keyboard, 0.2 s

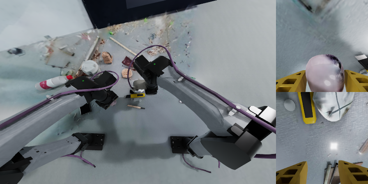R 66 462 160, 8 99 9, -4 -9 100, 38. L -180 488 81, 0 100 -4, 66 3 75, 46. Camera 571, -2 96 28, 100 2 0

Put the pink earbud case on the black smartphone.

R> a20 s4 k1 q1 x1 L> a17 q2 x4
